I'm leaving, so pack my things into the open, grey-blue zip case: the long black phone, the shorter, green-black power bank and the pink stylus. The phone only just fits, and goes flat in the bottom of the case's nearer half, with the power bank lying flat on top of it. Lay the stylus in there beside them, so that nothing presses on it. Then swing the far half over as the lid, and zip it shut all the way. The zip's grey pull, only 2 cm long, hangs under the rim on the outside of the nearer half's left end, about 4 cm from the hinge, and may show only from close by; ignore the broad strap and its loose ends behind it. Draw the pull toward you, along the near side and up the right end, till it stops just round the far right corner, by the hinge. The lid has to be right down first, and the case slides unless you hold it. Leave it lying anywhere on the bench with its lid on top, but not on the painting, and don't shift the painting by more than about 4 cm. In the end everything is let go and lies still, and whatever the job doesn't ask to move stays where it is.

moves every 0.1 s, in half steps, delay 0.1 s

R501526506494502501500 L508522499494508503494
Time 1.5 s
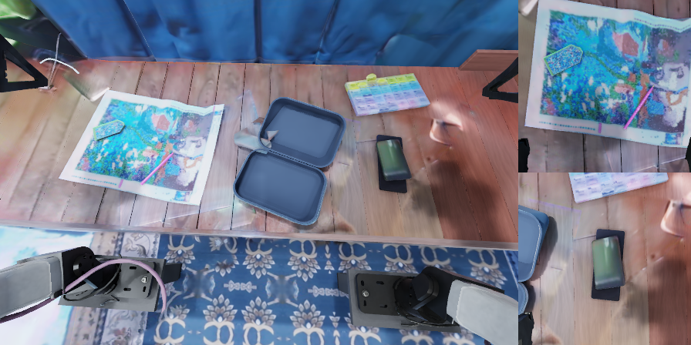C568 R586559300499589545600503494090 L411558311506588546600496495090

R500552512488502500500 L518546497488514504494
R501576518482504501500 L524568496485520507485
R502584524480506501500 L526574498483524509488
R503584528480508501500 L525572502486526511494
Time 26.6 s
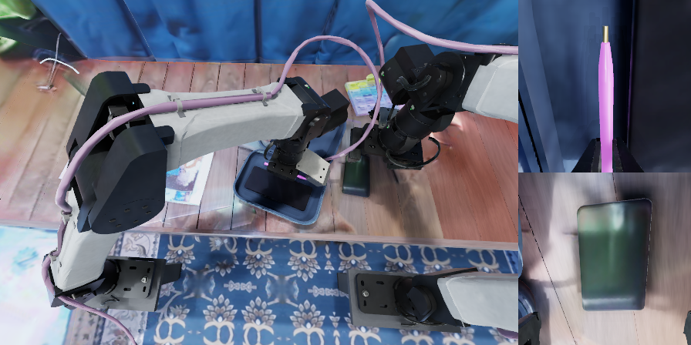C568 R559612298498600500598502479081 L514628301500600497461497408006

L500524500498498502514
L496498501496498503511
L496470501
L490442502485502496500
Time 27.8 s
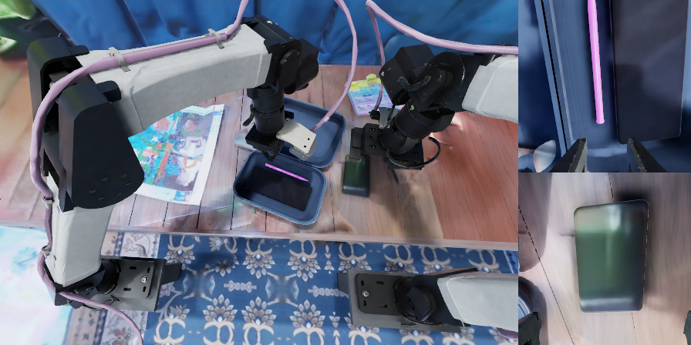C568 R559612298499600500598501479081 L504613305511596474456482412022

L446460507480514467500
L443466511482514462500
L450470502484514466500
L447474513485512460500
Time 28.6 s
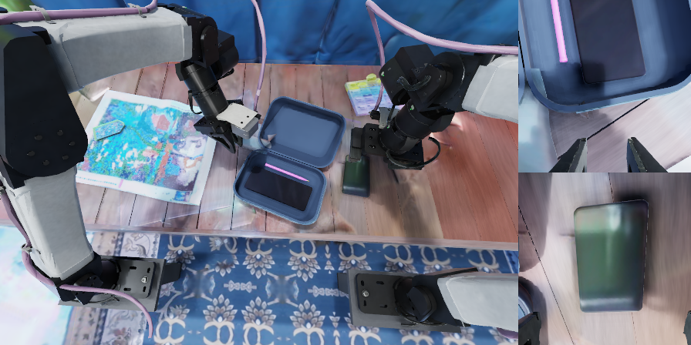C568 R559612298499600500598501479081 L482612310535581454446478419022

L503510504497510458500
L513518504498508462500
L510532498494506464500
L504536501493502469500
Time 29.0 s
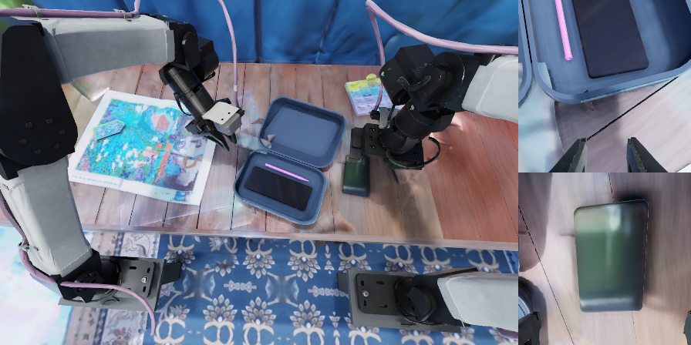C568 R559612298499600500598501479081 L480614312548574452441487421022

L503532504494500475500
L505522503496500478500
L508518501497500480500
L508518499495500483500
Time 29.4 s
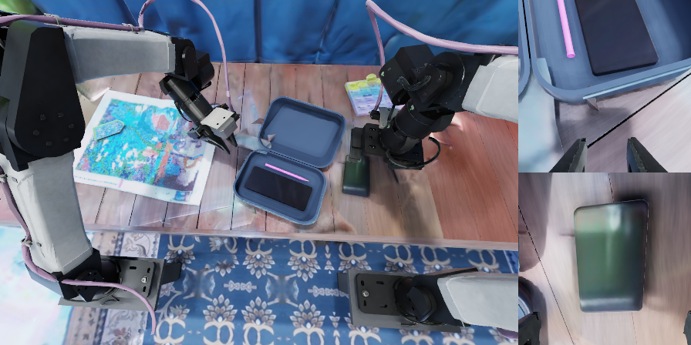C568 R559612298499600500598501479081 L480619313555568452440492421022

L506522499493498483500
L504522497493498485500
L501518496494498487500
L501510496494500489500
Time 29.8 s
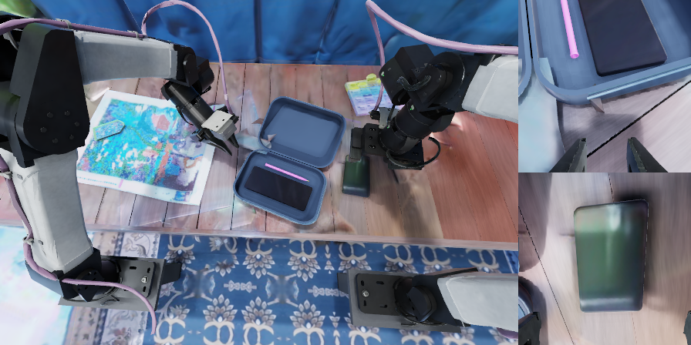C568 R559612298499600500598501479081 L481622313559565452439496421022

L502504498494500491500
L501504496495500493500
L501502496493498495500
L501502496493498495500
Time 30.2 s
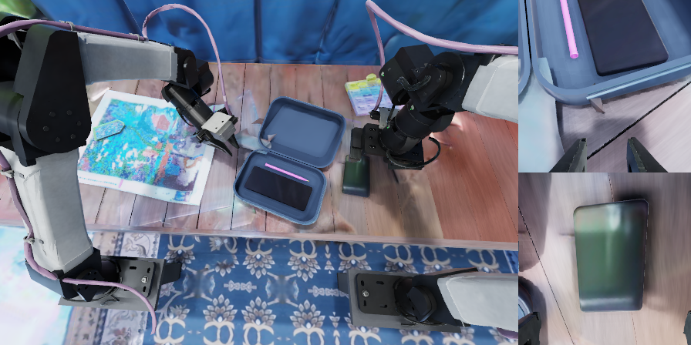C568 R559612298499600500598501479081 L481623313560564451439497421022

L499502496493498497500
hold
hold
L499498496
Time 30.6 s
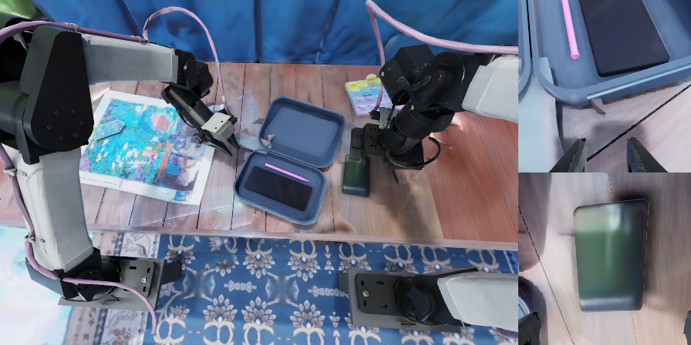C568 R559612298499600500598501479081 L481623313562562451440497420022

hold
hold
hold
hold
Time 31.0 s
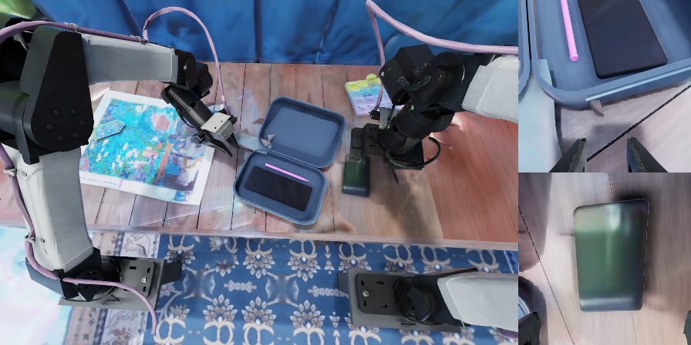C568 R559612298499600500598501479081 L481623313562561450440496420022

hold
R500530500
R500558500
R500584500
R498594511
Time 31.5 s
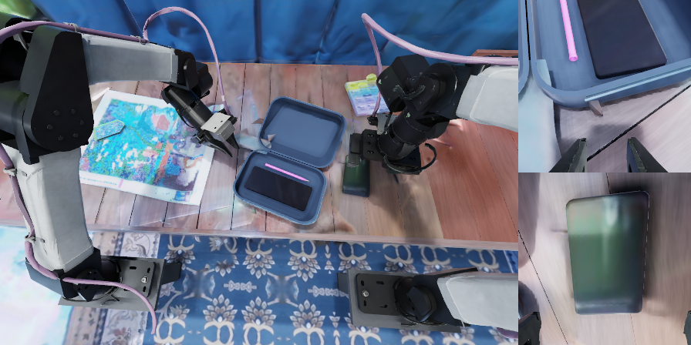C568 R560618295499600497598500479081 L481623312562561450440496420022

R497574521507500503500
R496558527511500502500
R495548529511500502500
R496536523509500503500
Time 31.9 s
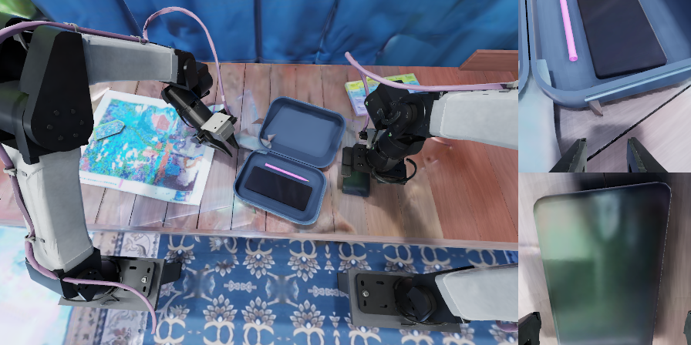C568 R560628295499600497598500479081 L481623312562561450440496420022

R497526517
R496512515504500501474
R498508512504500501474
R497508509502500502486
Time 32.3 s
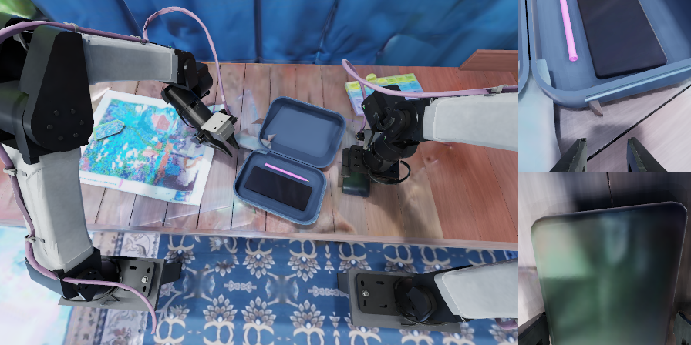C568 R560631297499600499598501479067 L481623312562561450440496420022

R499508508502500502491
R497482507500498502491
R497454505500494500491
R488428504500478502490
R481406505502464502490
